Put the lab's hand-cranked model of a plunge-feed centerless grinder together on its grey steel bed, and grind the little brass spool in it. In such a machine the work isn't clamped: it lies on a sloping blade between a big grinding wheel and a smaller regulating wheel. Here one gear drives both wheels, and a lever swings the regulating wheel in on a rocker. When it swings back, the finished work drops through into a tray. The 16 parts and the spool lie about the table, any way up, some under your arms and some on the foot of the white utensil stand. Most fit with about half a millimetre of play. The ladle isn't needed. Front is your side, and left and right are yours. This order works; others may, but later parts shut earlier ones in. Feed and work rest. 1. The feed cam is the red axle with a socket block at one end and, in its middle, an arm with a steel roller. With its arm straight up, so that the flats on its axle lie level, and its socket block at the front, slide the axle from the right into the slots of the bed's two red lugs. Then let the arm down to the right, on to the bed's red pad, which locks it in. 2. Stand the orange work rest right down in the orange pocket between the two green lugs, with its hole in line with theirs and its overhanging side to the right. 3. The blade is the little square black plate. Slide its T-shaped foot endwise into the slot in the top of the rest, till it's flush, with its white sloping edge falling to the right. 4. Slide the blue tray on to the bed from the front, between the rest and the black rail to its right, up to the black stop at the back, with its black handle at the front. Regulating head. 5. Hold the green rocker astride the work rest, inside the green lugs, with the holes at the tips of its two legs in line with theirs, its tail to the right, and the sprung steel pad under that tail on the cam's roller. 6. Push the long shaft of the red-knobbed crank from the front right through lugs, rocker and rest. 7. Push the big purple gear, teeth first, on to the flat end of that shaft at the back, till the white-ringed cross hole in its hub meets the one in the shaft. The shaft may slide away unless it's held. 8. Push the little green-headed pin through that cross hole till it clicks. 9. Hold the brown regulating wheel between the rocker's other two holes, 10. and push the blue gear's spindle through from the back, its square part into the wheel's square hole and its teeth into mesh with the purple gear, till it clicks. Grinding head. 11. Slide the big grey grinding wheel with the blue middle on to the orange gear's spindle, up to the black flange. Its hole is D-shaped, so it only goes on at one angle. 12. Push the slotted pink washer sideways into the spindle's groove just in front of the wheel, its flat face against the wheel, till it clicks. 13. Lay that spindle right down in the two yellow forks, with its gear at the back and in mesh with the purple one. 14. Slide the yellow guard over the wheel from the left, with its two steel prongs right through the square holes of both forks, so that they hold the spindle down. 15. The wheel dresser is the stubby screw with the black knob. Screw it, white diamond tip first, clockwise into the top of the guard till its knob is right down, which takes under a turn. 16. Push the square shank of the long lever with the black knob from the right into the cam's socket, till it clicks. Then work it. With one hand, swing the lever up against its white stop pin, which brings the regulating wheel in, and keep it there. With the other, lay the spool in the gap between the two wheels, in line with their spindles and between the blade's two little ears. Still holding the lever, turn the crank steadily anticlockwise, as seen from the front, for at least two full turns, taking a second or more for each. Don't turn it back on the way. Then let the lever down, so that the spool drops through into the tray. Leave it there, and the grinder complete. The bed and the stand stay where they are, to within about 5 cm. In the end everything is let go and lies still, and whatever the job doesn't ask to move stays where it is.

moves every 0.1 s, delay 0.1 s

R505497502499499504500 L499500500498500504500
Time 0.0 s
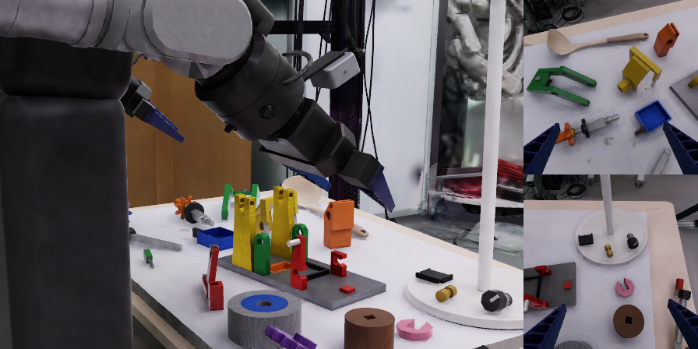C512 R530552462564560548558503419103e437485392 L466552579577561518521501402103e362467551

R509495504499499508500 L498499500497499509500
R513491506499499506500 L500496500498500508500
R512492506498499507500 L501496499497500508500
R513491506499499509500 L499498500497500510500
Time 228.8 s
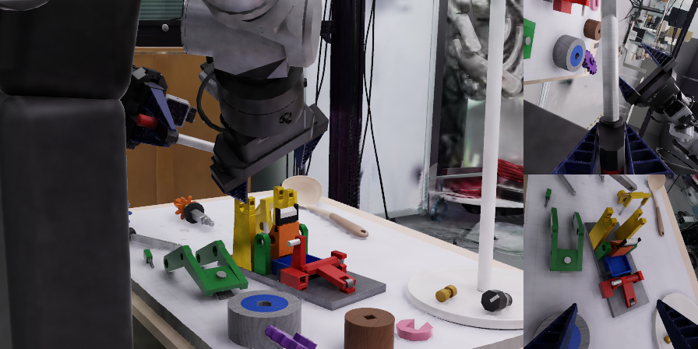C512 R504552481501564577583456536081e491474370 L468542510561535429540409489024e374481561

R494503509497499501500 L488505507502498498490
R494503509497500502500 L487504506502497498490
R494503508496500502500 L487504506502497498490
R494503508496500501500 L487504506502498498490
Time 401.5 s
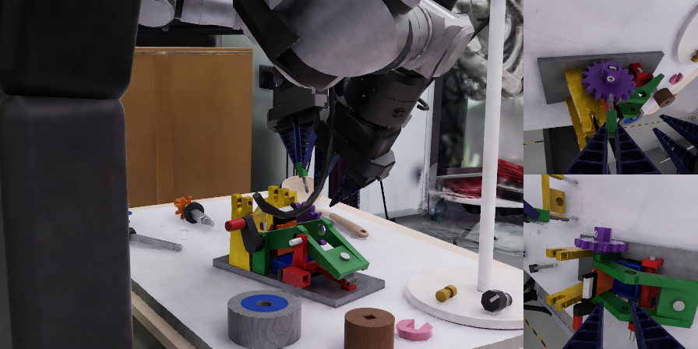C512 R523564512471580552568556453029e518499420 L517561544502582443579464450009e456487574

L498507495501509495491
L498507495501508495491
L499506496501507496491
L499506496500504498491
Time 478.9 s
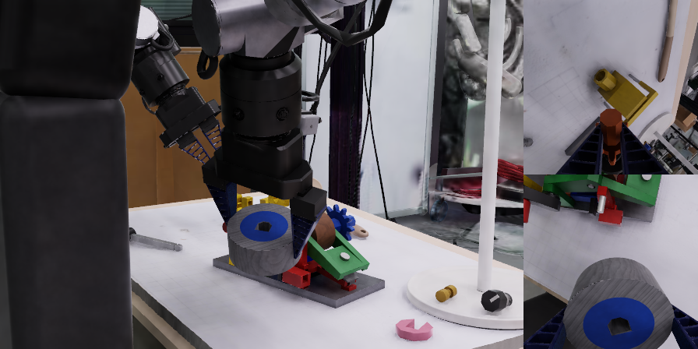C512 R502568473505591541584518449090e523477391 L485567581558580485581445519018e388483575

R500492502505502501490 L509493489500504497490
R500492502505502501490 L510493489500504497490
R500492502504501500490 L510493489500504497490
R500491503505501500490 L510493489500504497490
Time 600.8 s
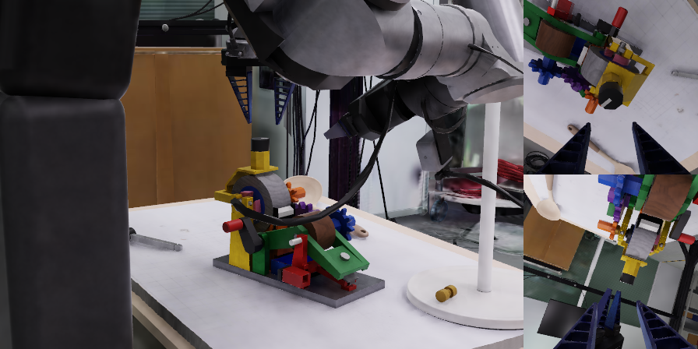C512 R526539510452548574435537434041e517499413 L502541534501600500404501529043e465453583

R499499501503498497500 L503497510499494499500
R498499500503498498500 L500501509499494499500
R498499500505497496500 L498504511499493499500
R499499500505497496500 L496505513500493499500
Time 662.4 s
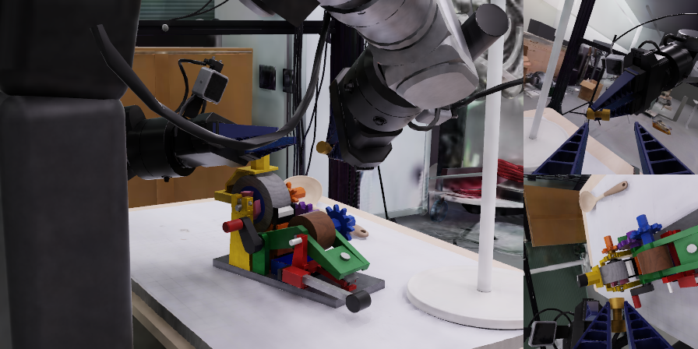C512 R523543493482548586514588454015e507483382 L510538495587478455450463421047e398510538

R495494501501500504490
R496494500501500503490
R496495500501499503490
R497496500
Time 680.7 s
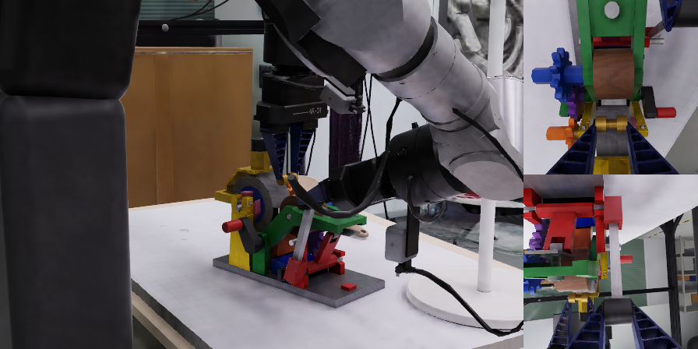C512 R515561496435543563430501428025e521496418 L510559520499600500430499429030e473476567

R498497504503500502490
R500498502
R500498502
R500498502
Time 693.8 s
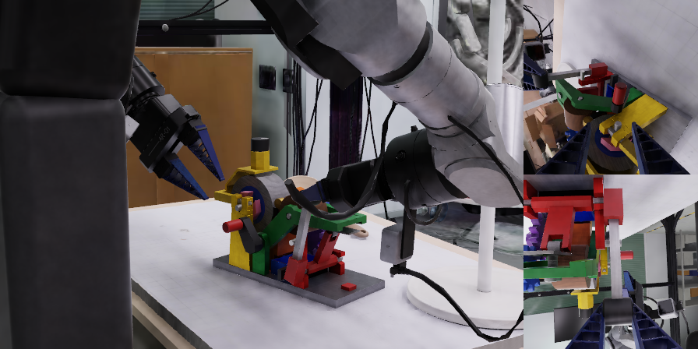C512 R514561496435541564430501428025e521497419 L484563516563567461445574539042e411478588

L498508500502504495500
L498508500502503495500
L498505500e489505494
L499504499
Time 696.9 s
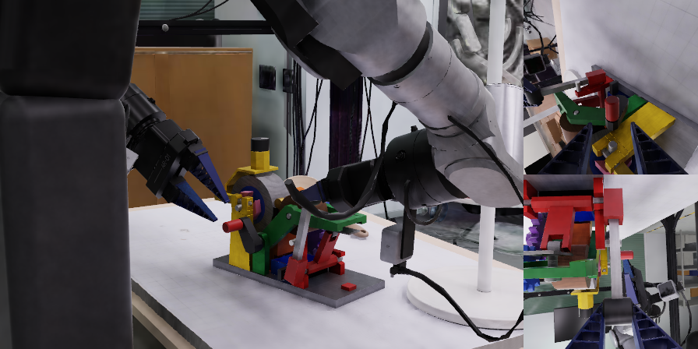C512 R514561496435541564430501428025e521497419 L487570514567562459455577545036e409486583

L504504497
L504503498
L503503498
L503503498
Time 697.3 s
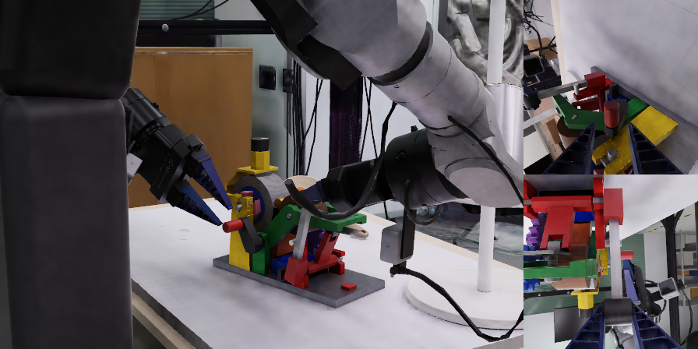C512 R514561496435541564430501428025e521497419 L488572513567562459455577545034e410487582

L503503498
L503503498
L502503498
L503503498
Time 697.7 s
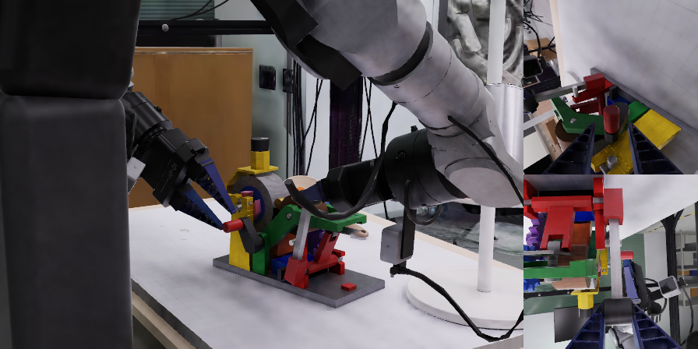C512 R514561496435541564430501428025e521497419 L489573512567562459455577545034e411489581

L503503499
L503502498
L503503498
L503502498
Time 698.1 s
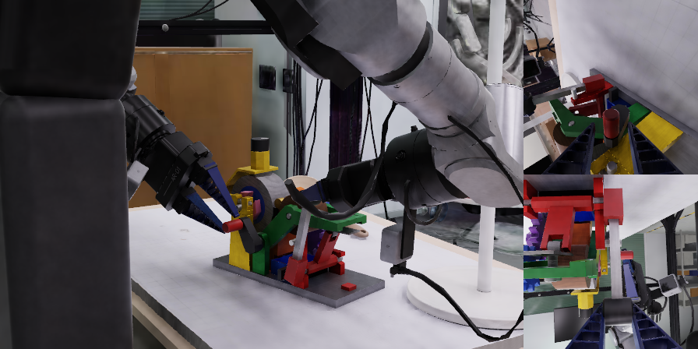C512 R514561496435541564430501428025e521497419 L491574511567562459455577545034e412490581

hold
hold
hold
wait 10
L500500500500500500465
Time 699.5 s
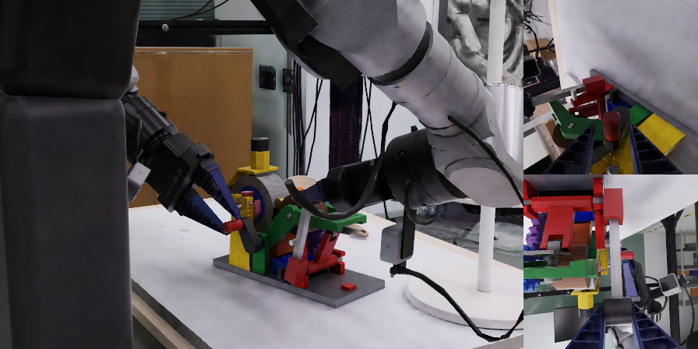C512 R514561496435541564430501428025e521497419 L491574511567562459455577545034e412490580

L500500500500500500465
L500500500500500500479
L500500500500500500485
L500500500500500500485
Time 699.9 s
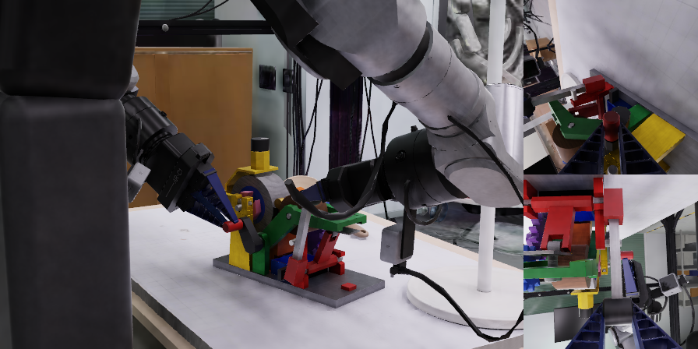C512 R514561496435541564430501428025e521497419 L491575511567562459455577545015e412490580

L500500500500500500485
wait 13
L498502502
L497503503
L495506505
L494509506
L493513507
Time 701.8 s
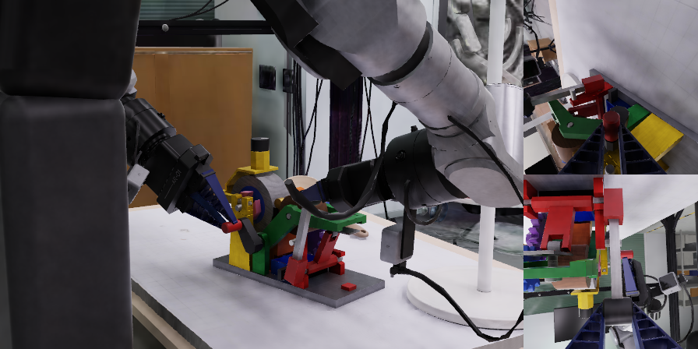C512 R514561496435541564430501428025e521497419 L490575512567561459456578544015e410491579

L493516507
L495512505
L498510502
L498514501
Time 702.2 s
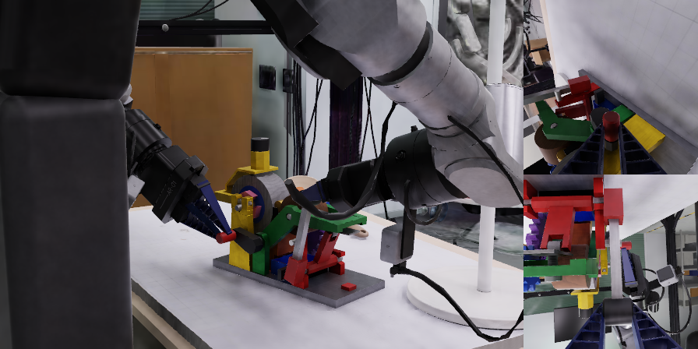C512 R514561496435541564430501428025e521497419 L489580514567562459455578545015e408492578

L499511500
L501510499
L502513497
L502510498
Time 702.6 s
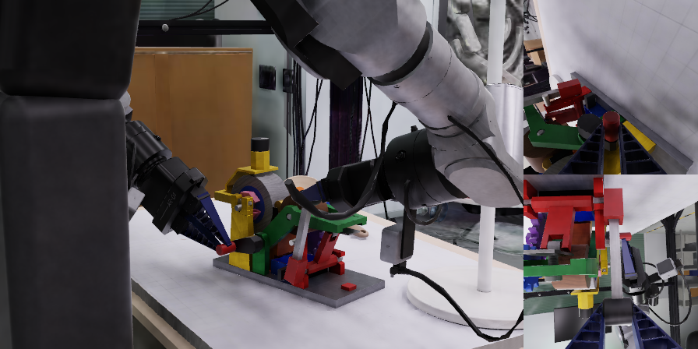C512 R514561496435541564430501428025e521497419 L489585513567562459455577545015e407495575

L503508496
L505510494
L504508495
L505506495
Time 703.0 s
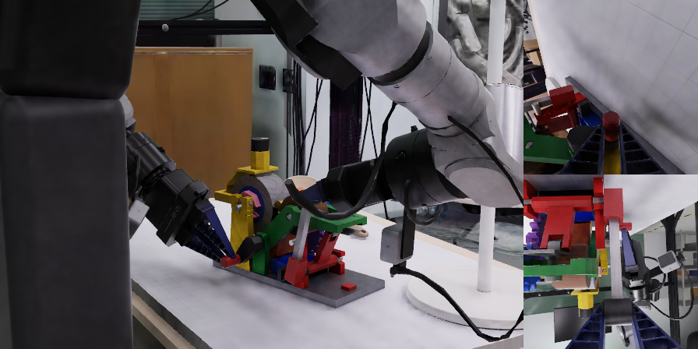C512 R514561496435541564430501428025e521497419 L491589511567562459455577545015e409498571

L508506493
L506505494
L506502493e503505494
L508502491
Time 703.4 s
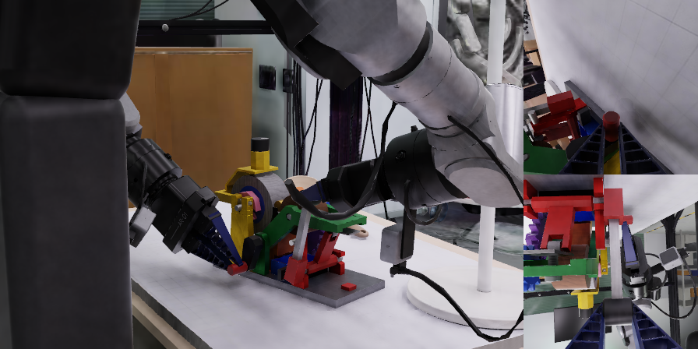C512 R514561496435541564430501428025e521497419 L493590509567562459455577545015e411500569

L507501493
L507499493
L508497492
L506497493
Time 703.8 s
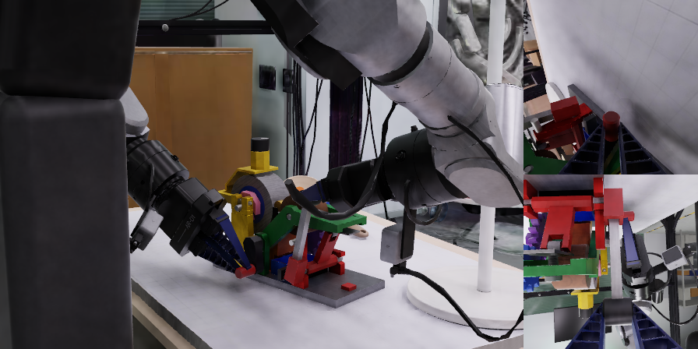C512 R514561496435541564430501428025e521497419 L496590506567562459455577545015e414502568

L506495493
L507492492
L507492492
L506489493
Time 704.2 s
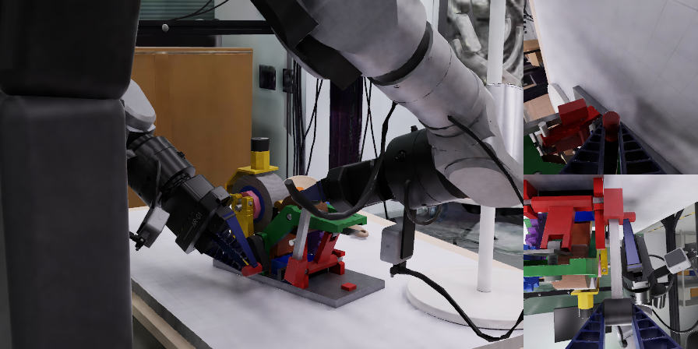C512 R514561496435541564430501428025e521497419 L498588504566563460454577545015e418501569

L506486493
L505488494
L503488497
L502486498
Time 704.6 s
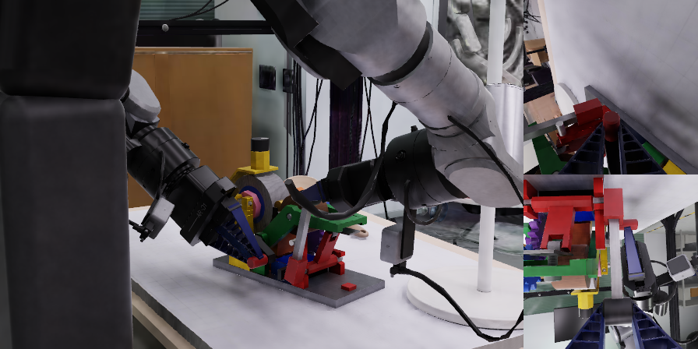C512 R514561496435541564430501428025e521497419 L500584502566563459454577545015e421500571

L502487498
L500488500
L498486502
L498489502
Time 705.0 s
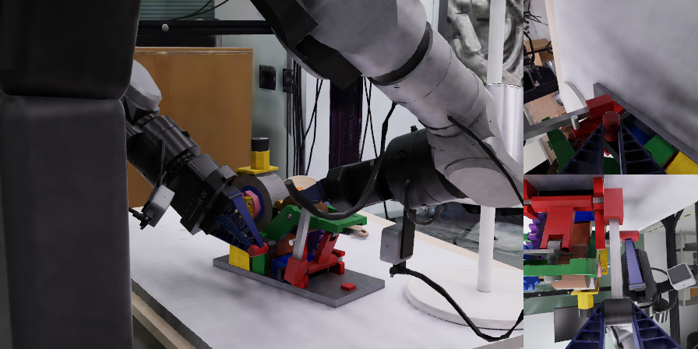C512 R514560497435541564430501428025e521497420 L500580502567563459455577545015e422498574

L497490503
L495489505
L496491505
L494493506
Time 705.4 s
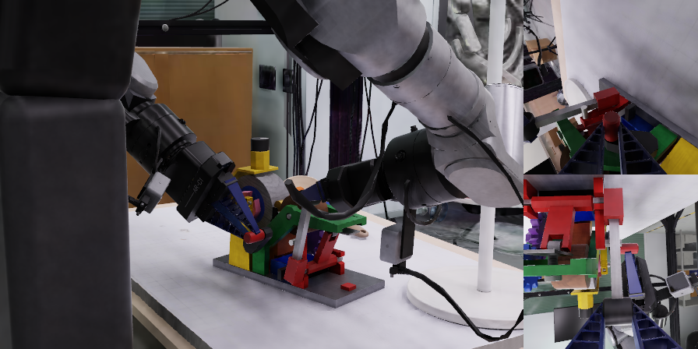C512 R514560497435541564430501428025e521497420 L499576504567562459455577544015e420495577

L492493508
L494494506
L493497507
L491497509
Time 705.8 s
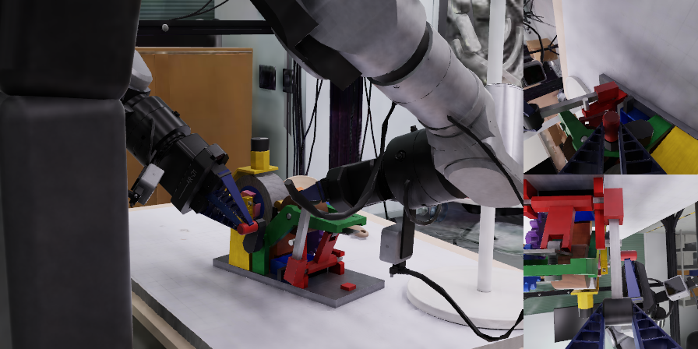C512 R514560497435541564430501428025e521497420 L496574506567562459455577545015e418493579

L492498508
L492501508e486497500
L492503508e484498499
L492503508
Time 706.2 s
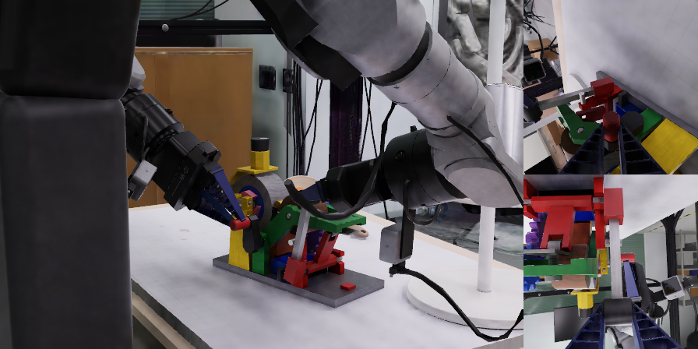C512 R514560497435541564430501428025e521497420 L493573509567562459456578545015e413491580

L492505508
L492507508
L492508508
L493507507
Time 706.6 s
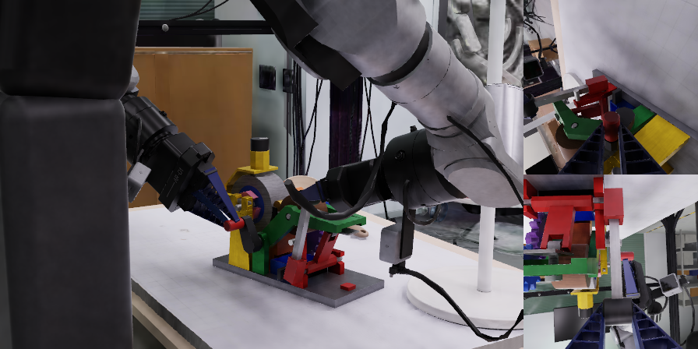C512 R514560497435541564430501428025e521497420 L491574511567561458456578544015e410491579

L494508507
L494509506
L494510506
L494510505
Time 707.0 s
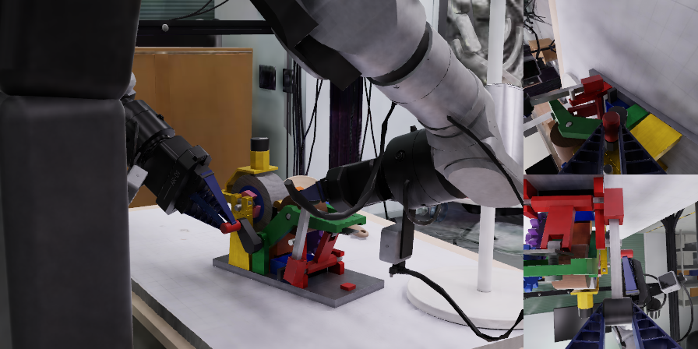C512 R514560497435541564430501428025e521497420 L490576512567561459456578544015e408491579

L496508503
L498505501
L498505501
L499504501
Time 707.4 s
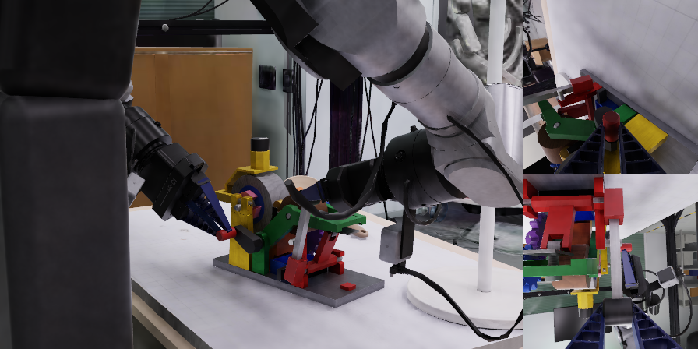C512 R514560497435541564430501428025e521497420 L489579513567562459455577545015e406492577

L499505500
L499505500
L499505500
L499503500
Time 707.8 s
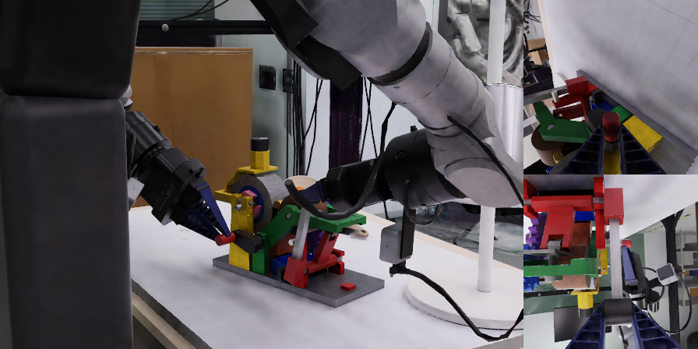C512 R514560497435541564430501428025e521497420 L488581514567562459455577545015e406493576

L500504499
L500504499
L500504499
L500502499
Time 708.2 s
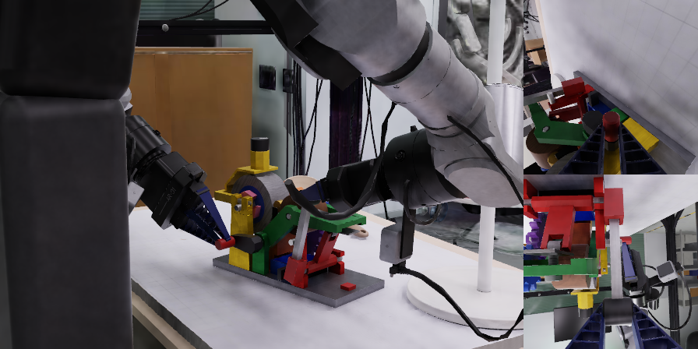C512 R514560497435541564430501428025e521497420 L488582514567562459455577545015e405494575

hold
hold
hold
L500502499
